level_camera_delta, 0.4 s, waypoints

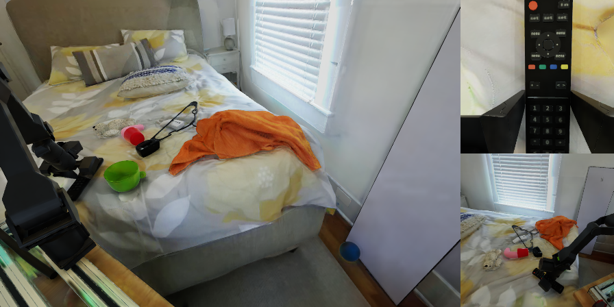R -576 497 610, 2 94 34, 100 -1 -4, 44. Camera 535, -5 58 81, 100 8 0

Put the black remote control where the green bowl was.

R499472501500500500491
